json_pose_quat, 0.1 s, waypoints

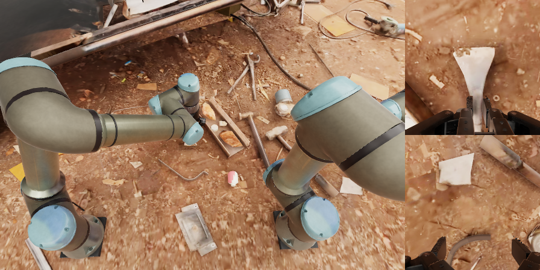R 298 -695 154, 1 0 -100, 39 92 1, 88. L 447 -9 44, 0 1 -100, 16 99 1, 16. Camera -126 -39 936, 52 -2 -86, -3 -100 0
{"right": {"position": [0.298, -0.695, 0.154], "rotation": [0.003, 0.200, 0.980, 0.003], "gripper": 0.088}, "left": {"position": [0.447, -0.009, 0.044], "rotation": [0.001, -0.079, -0.997, -0.004], "gripper": 0.016}}

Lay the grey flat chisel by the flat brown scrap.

{"right": {"position": [0.297, -0.695, 0.153], "rotation": [0.003, 0.200, 0.980, 0.002]}, "left": {"position": [0.447, -0.010, 0.068], "rotation": [-0.002, -0.076, -0.997, -0.005], "gripper": 0.000}}
